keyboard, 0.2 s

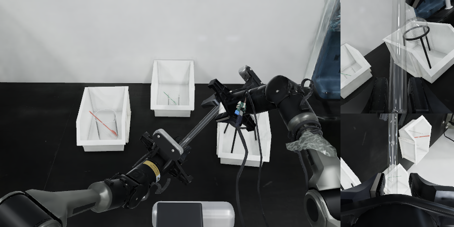R 109 588 677, -59 66 47, -67 -73 17, 36. L 26 662 624, 58 20 79, 70 37 -61, 18. Camera 843, 0 66 75, 100 0 0

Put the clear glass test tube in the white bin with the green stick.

R> d1 f3 w3 i1 x1 L> x8
